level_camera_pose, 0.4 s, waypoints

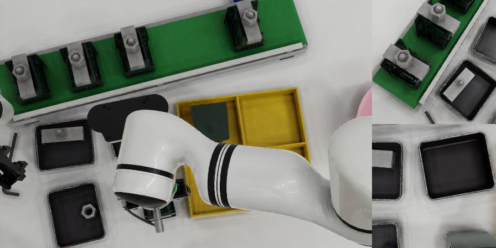R -43 908 110, 0 100 2, 98 0 22, 61. L -244 832 155, 16 97 18, 74 0 -67, 25. Camera 950, 0 97 24, 100 0 0
R489727277500600502598500522061 L439708289516597518574500433025

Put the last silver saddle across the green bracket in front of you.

R489725277500600502597500522062 L439708289516597518574500433024
